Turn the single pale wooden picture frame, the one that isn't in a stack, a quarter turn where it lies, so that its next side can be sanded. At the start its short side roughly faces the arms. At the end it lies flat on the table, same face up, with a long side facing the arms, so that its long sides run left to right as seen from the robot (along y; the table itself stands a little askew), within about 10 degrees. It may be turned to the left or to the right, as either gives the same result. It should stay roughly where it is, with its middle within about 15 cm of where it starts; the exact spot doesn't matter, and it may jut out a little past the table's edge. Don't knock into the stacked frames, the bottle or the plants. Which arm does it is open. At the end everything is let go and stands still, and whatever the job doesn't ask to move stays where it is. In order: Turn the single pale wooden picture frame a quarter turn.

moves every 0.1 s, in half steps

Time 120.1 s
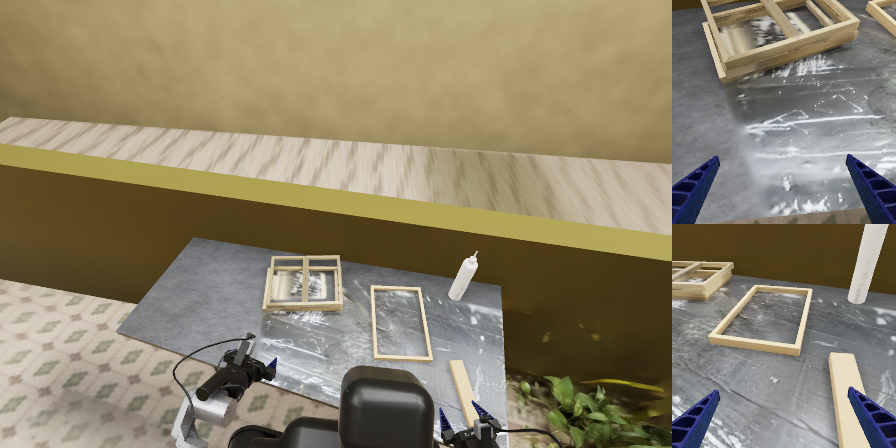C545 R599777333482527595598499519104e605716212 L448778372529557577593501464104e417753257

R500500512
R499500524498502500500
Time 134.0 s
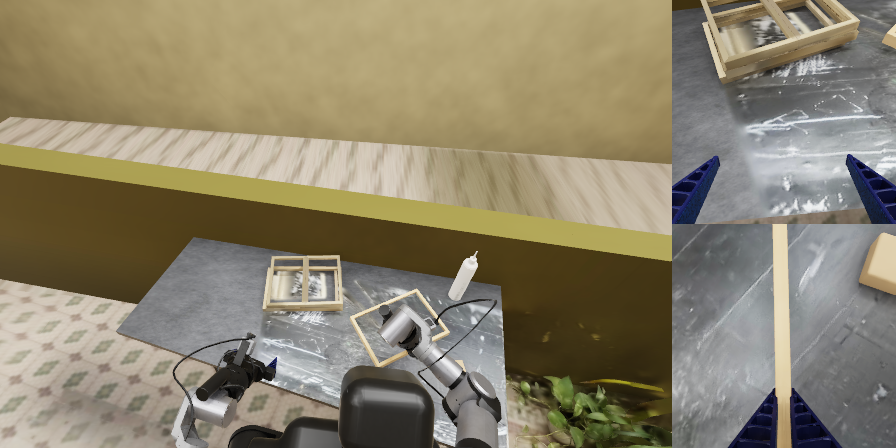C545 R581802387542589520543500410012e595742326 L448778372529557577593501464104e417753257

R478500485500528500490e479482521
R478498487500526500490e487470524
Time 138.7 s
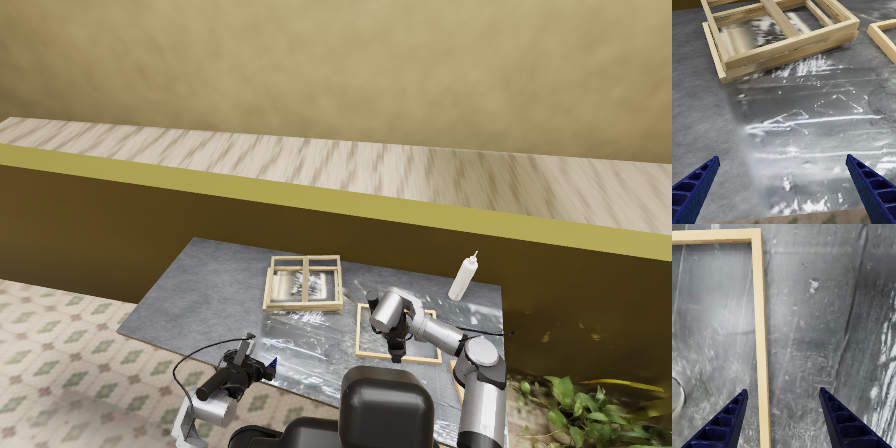C545 R564788374532595496490500401059e594713337 L448778372529557577593501464104e417753257

R495470476501498506500
R497488494
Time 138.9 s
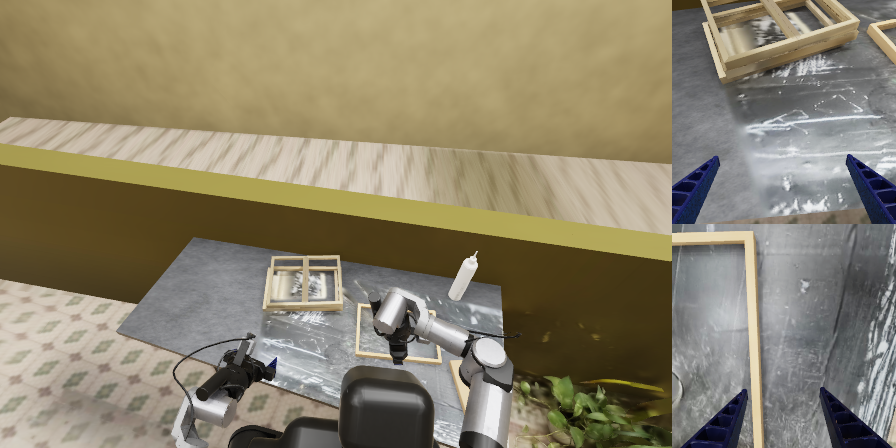C545 R564785373531595497490500400059e597712336 L448778372529557577593501464104e417753257

hold
hold
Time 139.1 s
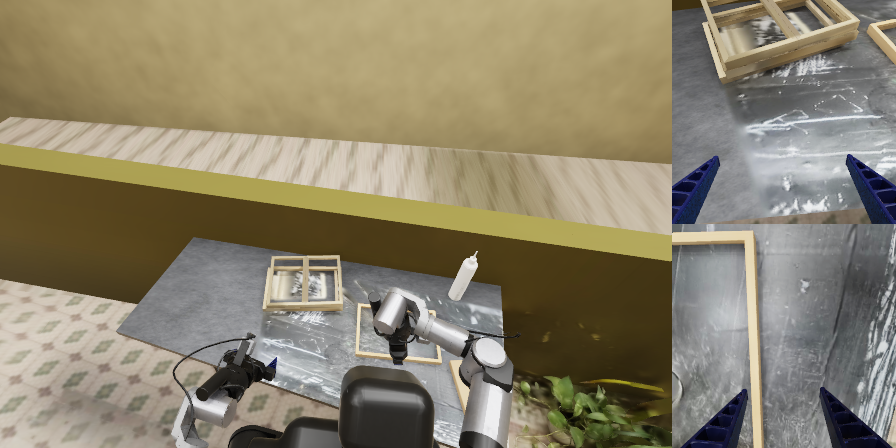C545 R564785373531595497491500400059e597712336 L448778372529557577593501464104e417753257

hold
hold
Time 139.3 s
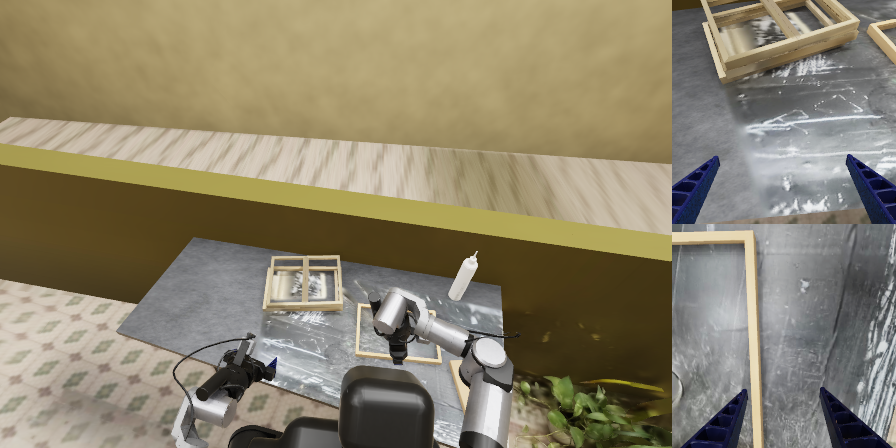C545 R563785373531595497491500400059e597712336 L448778372529557577593501464104e417753257

hold
hold
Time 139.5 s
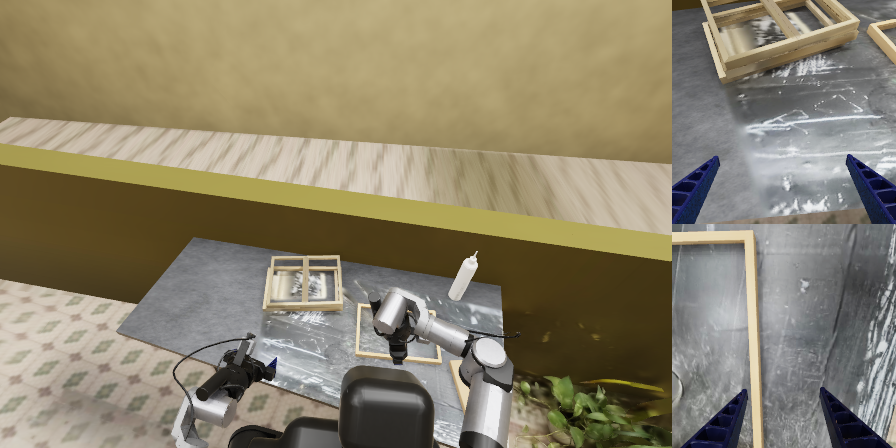C545 R563785373531595497491500400059e597712336 L448778372529557577593501464104e417753257

hold
hold
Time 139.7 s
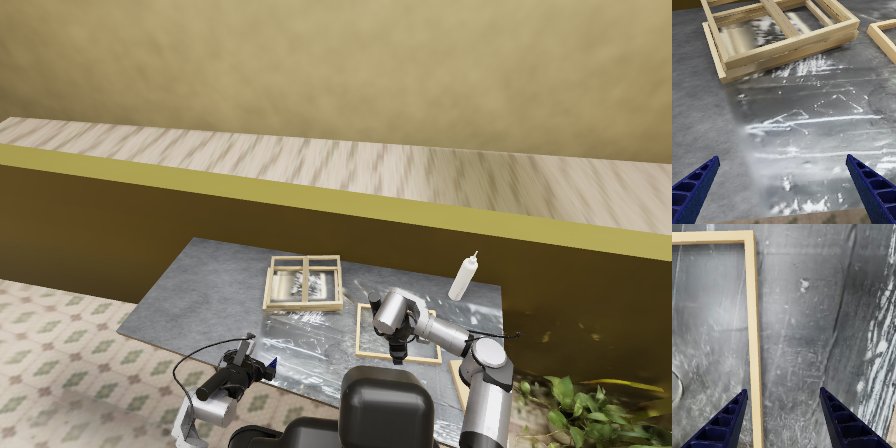C545 R563785373531595497491500400059e597712336 L448778372529557577593501464104e417753257

hold
hold
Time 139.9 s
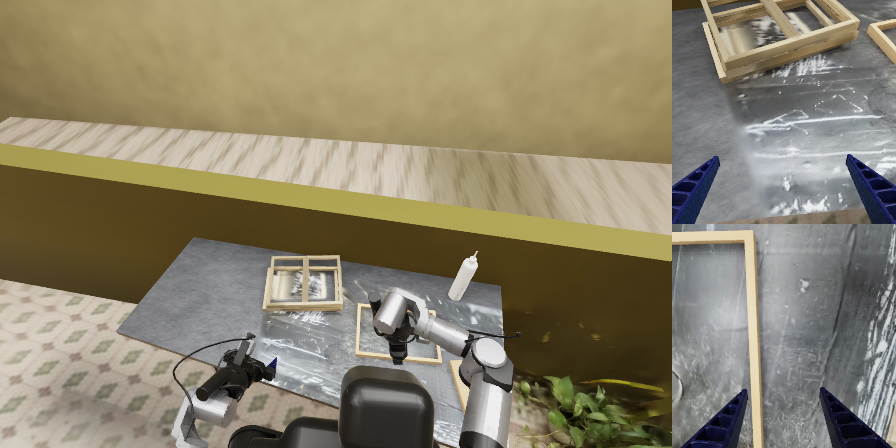C545 R563785373531595497491500400059e597712336 L448778372529557577593501464104e417753257

hold
hold
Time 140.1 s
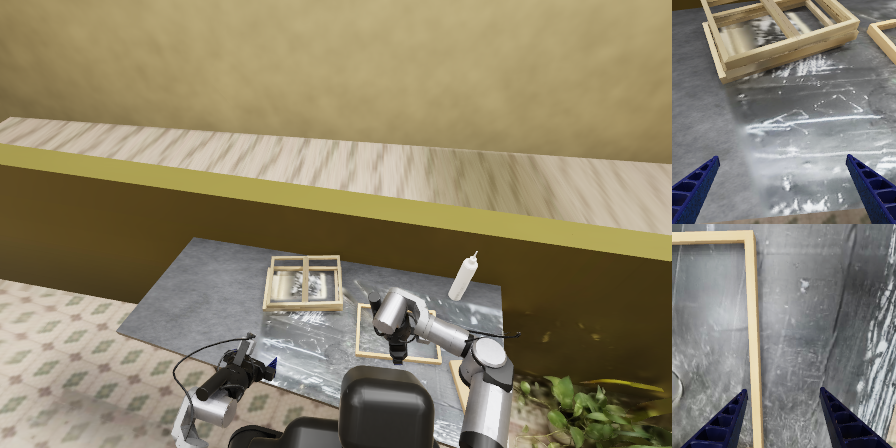C545 R563785373531595497491500400059e597712336 L448778372529557577593501464104e417753257

done
